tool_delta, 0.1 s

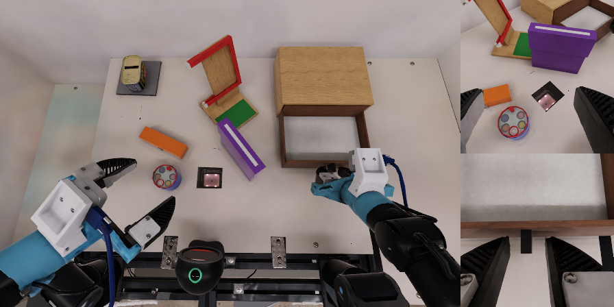R 258 525 102, 1 82 57, 100 -1 -1, 35. L -153 385 52, 55 57 62, 75 0 -66, 92. Camera 585, -1 96 28, 100 1 0

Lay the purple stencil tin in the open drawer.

R509500469500500501501 L500500500500500500501
